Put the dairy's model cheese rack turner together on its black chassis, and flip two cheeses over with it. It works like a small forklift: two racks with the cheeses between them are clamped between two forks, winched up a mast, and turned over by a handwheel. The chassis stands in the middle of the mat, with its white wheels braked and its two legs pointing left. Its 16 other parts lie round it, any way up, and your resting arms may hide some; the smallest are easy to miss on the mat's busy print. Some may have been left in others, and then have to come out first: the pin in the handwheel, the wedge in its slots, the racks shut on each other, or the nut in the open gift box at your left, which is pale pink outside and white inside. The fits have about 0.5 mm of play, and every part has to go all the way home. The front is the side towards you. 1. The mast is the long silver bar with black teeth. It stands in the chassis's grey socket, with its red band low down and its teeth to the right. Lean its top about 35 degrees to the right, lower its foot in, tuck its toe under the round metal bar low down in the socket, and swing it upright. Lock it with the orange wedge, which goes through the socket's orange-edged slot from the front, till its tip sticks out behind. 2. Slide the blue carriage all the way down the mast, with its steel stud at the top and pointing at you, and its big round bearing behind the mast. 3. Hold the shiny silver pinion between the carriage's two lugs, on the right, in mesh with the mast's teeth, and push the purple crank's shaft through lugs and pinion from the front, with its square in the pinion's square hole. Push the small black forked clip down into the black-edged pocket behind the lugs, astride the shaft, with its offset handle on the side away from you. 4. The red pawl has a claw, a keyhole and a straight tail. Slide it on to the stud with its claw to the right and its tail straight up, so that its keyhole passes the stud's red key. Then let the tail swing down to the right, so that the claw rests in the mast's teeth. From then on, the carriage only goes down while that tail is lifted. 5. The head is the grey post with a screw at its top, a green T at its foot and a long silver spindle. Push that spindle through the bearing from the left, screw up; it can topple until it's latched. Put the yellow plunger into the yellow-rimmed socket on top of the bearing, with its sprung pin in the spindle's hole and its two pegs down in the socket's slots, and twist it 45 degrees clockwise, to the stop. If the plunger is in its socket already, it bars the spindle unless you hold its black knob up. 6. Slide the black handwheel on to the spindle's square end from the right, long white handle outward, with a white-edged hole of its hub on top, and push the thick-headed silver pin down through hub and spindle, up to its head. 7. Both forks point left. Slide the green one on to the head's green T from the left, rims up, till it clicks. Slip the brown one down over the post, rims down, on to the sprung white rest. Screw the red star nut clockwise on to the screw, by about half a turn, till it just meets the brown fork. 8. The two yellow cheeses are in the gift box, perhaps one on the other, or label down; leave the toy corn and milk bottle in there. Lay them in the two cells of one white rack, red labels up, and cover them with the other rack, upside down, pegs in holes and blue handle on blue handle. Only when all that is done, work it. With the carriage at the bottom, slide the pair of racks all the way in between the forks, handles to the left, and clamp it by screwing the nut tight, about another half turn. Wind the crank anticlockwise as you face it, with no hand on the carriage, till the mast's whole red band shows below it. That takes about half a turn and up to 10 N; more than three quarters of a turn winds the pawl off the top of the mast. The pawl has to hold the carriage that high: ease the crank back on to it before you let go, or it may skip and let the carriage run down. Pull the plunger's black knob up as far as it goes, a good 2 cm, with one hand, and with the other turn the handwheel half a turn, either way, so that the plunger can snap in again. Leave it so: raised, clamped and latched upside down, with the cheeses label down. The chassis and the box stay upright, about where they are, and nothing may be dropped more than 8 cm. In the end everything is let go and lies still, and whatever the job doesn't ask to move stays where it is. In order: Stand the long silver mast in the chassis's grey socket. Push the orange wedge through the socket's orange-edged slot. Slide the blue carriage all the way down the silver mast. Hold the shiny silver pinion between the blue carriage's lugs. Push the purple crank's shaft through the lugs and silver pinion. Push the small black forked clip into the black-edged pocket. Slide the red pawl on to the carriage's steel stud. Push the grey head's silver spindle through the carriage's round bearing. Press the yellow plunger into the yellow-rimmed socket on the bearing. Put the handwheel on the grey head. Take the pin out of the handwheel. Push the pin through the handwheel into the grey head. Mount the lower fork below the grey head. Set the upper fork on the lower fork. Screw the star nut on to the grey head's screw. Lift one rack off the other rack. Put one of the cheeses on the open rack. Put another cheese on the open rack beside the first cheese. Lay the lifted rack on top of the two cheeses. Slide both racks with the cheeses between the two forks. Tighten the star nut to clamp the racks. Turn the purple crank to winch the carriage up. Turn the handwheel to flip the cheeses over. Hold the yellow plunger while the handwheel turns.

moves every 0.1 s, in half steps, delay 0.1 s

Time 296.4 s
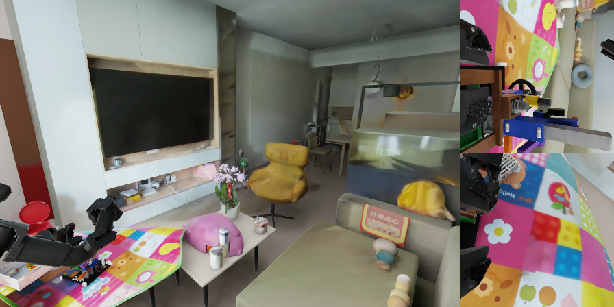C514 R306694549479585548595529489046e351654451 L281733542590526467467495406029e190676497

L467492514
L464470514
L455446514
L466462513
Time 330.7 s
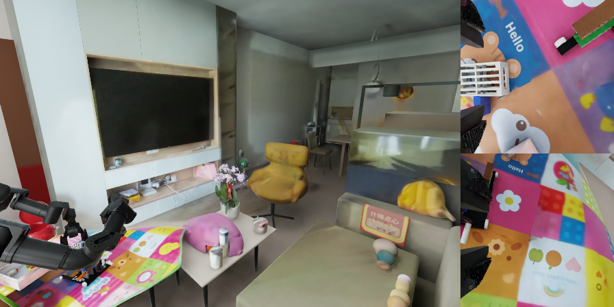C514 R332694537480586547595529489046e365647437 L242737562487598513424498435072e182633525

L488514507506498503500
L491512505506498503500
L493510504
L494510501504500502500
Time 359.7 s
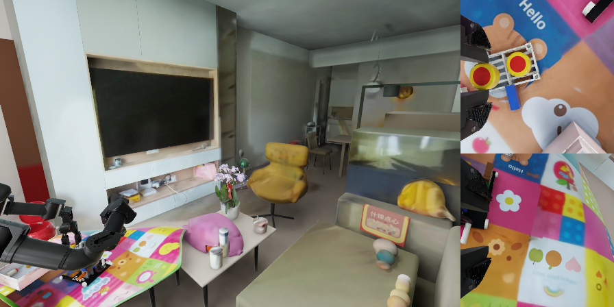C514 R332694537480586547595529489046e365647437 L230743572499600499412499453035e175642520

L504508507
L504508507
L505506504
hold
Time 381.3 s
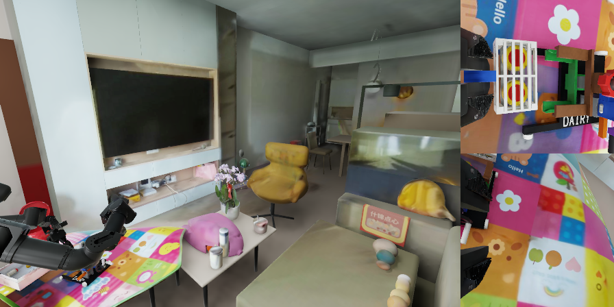C514 R332694537480586547595529489046e365647437 L245739543549585483474495404014e155655500

L518502492500504500490
L514502492500506500490
L513502495
L511502496e510514497
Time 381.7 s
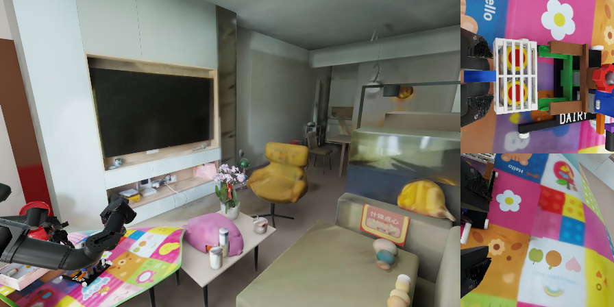C514 R332694537480586547595529489046e365647437 L247740542549585481471495404014e156656500

L511502496500504500490
L512502493
L507502496
L504500500
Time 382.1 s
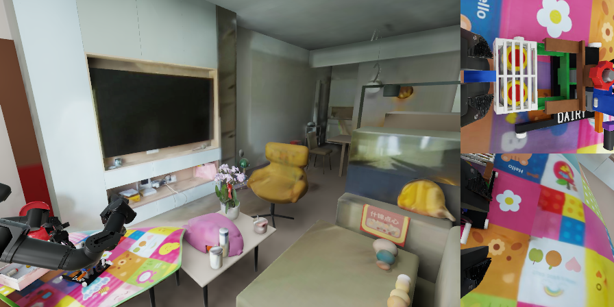C514 R332694537480586547595529489046e365647437 L249740541549585480470495405014e158658500

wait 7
L502500499
L501500497497502499490
L507500496
L511500499
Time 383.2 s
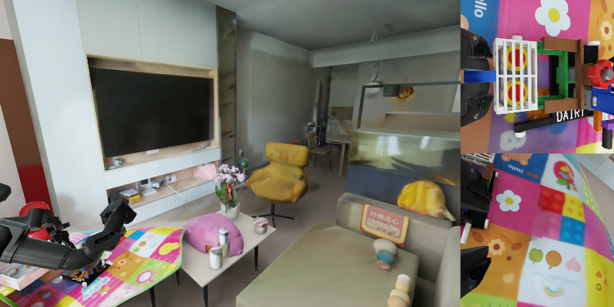C514 R332694537480586547595529489046e365647437 L250740541549585479469494405014e158658500

L513500495
L511500496
L511498496
L512498498
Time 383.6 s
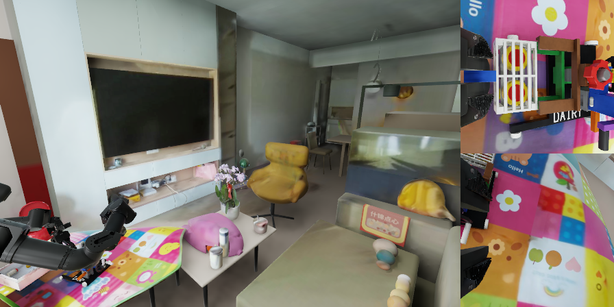C514 R332694537480586547595529489046e365647437 L252740540549585479469494405014e160659501

L511498499
L506498499
hold
hold
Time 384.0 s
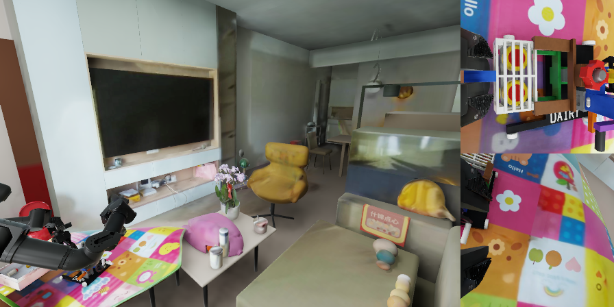C514 R332694537480586547595529489046e365647437 L253740539549585479469494405014e161660501

hold
L518500495
L533500488
L539498484
L533498488
L527500491
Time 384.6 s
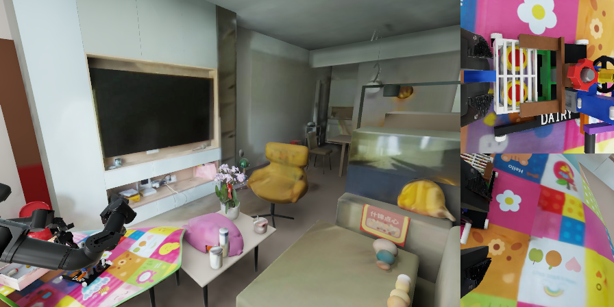C514 R332694537480586547595529489046e365647437 L259740537549585479469494405014e164661502

L516500496
L511500496
L512500498
L513500495
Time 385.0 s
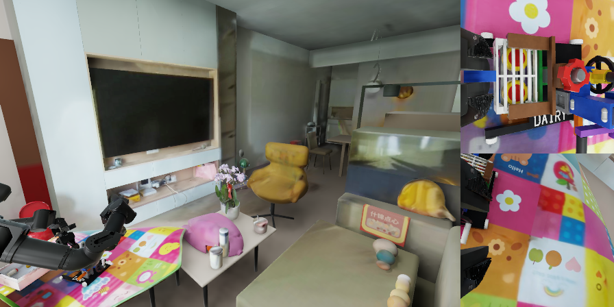C514 R332694537480586547595529489046e365647437 L262740536549585479469494405014e166663502

L511498496
L510500497
L511500496
L511500496
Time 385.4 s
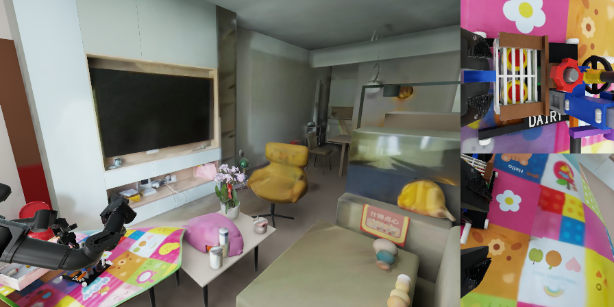C514 R332694537480586547595529489046e365647437 L264740536549585479469494405014e167663502

L508500498
L504498500
hold
hold
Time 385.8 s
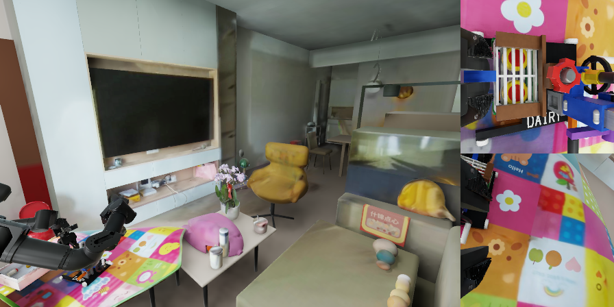C514 R332694537480586547595529489046e365647437 L265740536549585479469494405014e168663502

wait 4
L502500499500500500514
L502500499500500500513
L501500497500500500511
L496502500501500502505
L496502500
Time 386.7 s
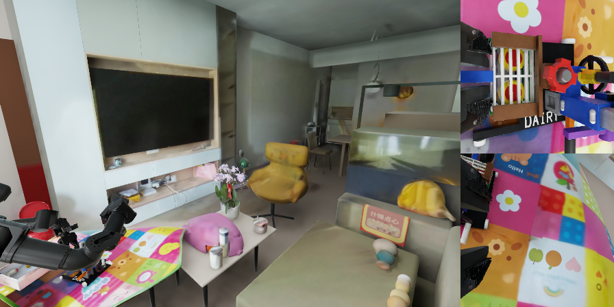C514 R332694537480586547595529489046e365647437 L266739535549585479469495405025e168664502

L496502500
hold
hold
L490486506
